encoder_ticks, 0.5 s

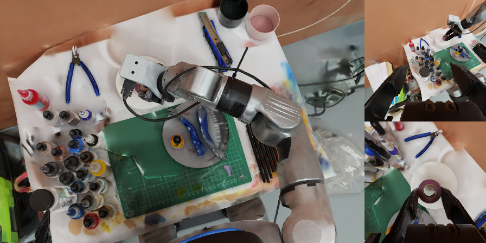R joints -77 -21 55 25 61 61 7, 360 33 81, 31 44 -84, 82 -58 0, 40. L joints 49 65 104 -35 -71 77 -53, 166 274 261, 74 -32 -60, -40 -92 0, 82. Camera 140 13 866, 15 -4 -99, -28 -96 0
1168,1812,2673,2336,2739,2738,2132,40,2604,2789,3234,1646,1238,2920,1449,82

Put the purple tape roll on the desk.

1180,1748,2692,2314,2725,2711,2190,29,2569,2820,3145,1627,1097,2872,1623,82
